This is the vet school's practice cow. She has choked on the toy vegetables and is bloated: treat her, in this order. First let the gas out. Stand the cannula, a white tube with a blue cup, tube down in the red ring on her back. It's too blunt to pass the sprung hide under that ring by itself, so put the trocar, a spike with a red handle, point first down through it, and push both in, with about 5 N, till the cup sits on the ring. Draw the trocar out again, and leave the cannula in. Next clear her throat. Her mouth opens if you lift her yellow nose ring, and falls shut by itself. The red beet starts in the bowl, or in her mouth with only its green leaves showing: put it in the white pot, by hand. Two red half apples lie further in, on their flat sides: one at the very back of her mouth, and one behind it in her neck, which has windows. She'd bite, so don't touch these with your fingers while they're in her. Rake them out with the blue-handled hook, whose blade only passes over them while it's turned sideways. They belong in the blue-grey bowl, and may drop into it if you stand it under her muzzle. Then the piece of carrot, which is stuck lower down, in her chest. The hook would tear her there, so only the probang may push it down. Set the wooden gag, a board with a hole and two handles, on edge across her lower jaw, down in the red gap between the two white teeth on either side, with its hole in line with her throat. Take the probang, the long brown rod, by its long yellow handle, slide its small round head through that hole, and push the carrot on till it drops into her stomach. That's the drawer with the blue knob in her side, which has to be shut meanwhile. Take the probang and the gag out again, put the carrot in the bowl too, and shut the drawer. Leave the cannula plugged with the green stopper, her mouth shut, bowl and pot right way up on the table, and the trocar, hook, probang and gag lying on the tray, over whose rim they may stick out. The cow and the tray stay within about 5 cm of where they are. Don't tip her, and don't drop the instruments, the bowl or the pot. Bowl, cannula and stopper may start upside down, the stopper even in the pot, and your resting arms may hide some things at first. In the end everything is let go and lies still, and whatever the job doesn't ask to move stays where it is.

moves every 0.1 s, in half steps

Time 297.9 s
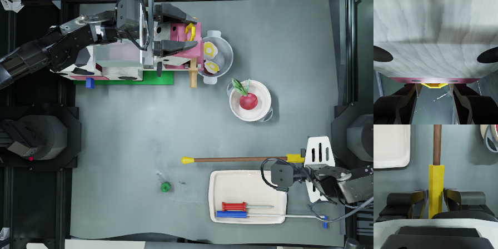C587 R564690230497599512505513401021 L496646300600509498502502600040

R458516411476502504490
R466506436483502504490
R473522444485502502490
R475538442485504502490
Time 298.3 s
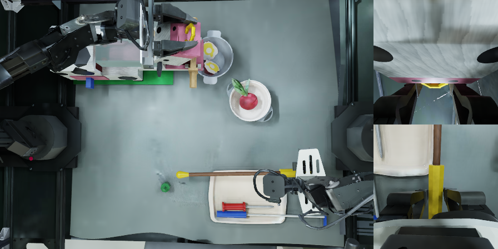C587 R560693220497600503505503400021 L496646300600509498502502600040

R480534450487502503490
R487540468491502502490
R494546482
R495542488
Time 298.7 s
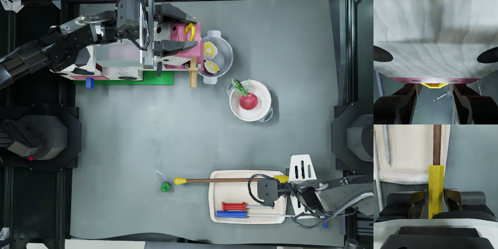C587 R559701216497600499505499400021 L496646300600509498502502600040

R496536491
R498532491
R498530493
R498524493
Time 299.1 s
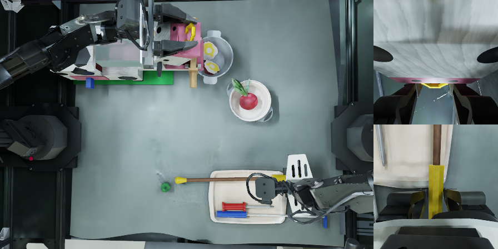C587 R559706216497600498505498400021 L496646300600509498502502600040

R496520493
R498518493
R498520493
R498514493500502502514
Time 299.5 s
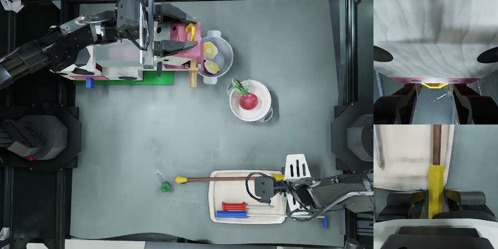C587 R559708216497600498505498400022 L496646300600509498502502600040

R497508495500502502514
R499508496500502500511
R498504493
R498502493
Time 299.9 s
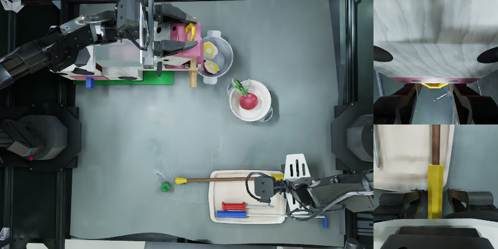C587 R559709216497600498505498400033 L496646300600509498502502600040

R498502493
R496500493
R496498493
R494496490497504503500
R492496490
R492496492
R494496492
R492496492
R494498492
R494496492
R494496492
R494498492
R494498492
R494498492
R494498492
R494496492
R496498493
R496498493
R494498492
R495498495
R495498495
R494498492
R494498492
R494498492
R495498495
R495498495
R496498493
R495498495
R495498495
R494474492
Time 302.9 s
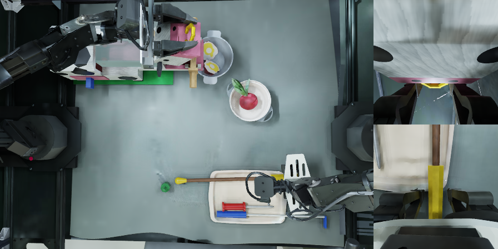C587 R558709216496600498504498400033 L496646300600509498502502600040

R494452492
R491428496497502503509
R486416497497504505509
R474412512490510508505
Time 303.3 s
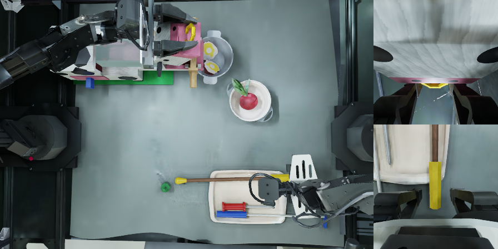C587 R559698216496600497503498400041 L496646300600509498502502600040

R462414530483516510500
R451428548476522513500
R449442555474524514500
R456460543478522513500
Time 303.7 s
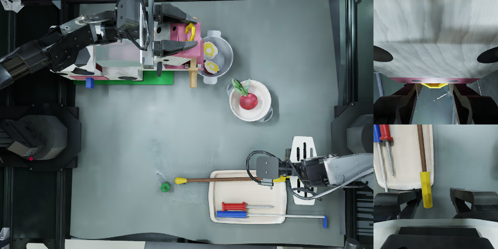C587 R553688225490599486493486401041 L496646300600509498502502600040

R455466547478524515500
R452470552475524517500
R458474545480522514500
R457478549478522515500
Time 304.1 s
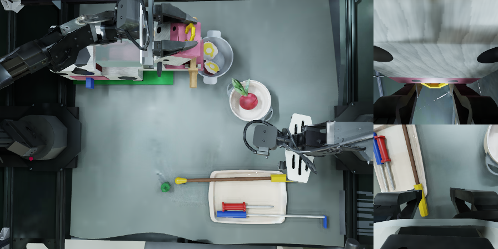C587 R548684233482595476483473405042 L496646300600509498502502600040

R454480552475522517500
R457482547480522514500
R458484553480524516500
R455484557477524519500
